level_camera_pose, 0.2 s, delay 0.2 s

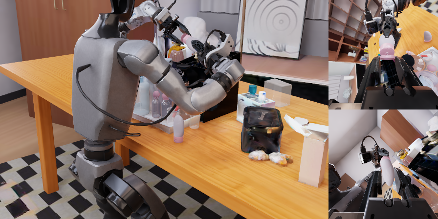R 103 249 1273, -49 -28 83, 46 73 51, 26. L 71 237 1325, 71 47 -53, -66 70 -27, 30. Camera 530, 0 35 94, 100 -1 0
R526562568451472583546573551026 L518559581571547447434570473030

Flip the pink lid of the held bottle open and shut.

R528562570456482588558570543012 L520560583579548460440576473025
